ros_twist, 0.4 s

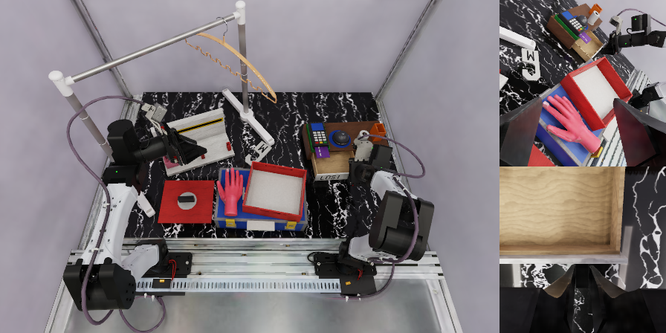R 304 -374 38, 58 3 -82, 6 -100 1, 13. L 274 168 300, 53 -84 -13, -68 -51 53, 78. Camera -171 12 947, 50 0 -86, 0 -100 0

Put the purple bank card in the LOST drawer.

right_twist: {linear: {x: -0.002, y: 0.002, z: 0.000}, angular: {x: 0.00, y: 0.02, z: 0.00}}
right_gripper: {position: 0.035}
left_twist: {linear: {x: 0.000, y: 0.000, z: 0.000}, angular: {x: 0.00, y: 0.00, z: 0.00}}
left_gripper: {position: 0.077}
